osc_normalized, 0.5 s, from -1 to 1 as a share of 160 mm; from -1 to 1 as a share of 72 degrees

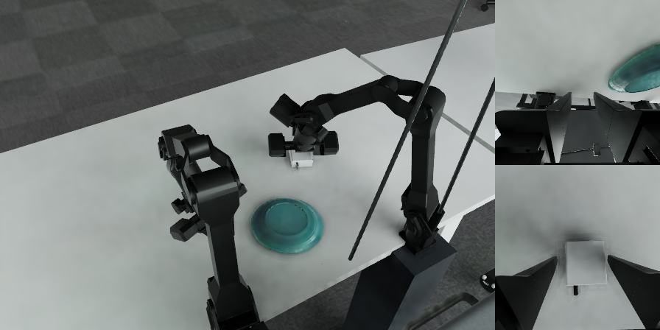R 372 -154 26, 40 -22 -89, -44 -90 2, 78. L 181 180 76, -55 -21 -81, 30 -95 5, 34. Camera -359 420 871, 63 -35 -70, -48 -88 0

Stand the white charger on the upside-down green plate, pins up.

[0.000, 0.000, 0.000, 0.001, 0.002, 0.000, 0.02, 0.000, 0.000, 0.000, 0.000, 0.000, 0.000, 0.20]
